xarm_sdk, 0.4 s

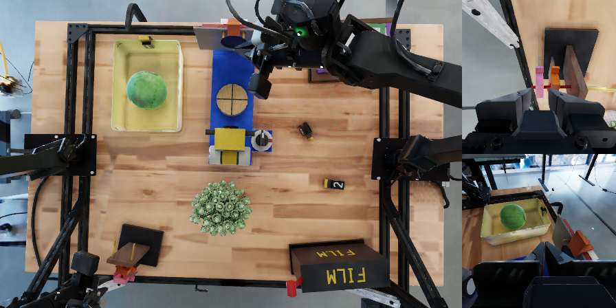R 221 -12 218, 26 80 -54, 96 -28 4, 0. L -309 301 142, -9 -27 -96, 98 -17 -5, 19. Camera -14 -5 737, 3 2 -100, 2 -100 -2
right.set_servo_cartesian([220.9, -12.4, 218.2, 175.7, -57.5, 77.5])
right.set_gripper_position(0)
left.set_servo_cartesian([-309.0, 301.3, 141.7, -177.0, 16.3, 81.2])
left.set_gripper_position(202)

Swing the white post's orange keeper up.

right.set_servo_cartesian([249.3, -31.0, 217.4, 178.1, -57.9, 73.3])
left.set_servo_cartesian([-309.1, 301.5, 141.9, -177.0, 16.2, 81.2])
left.set_gripper_position(188)
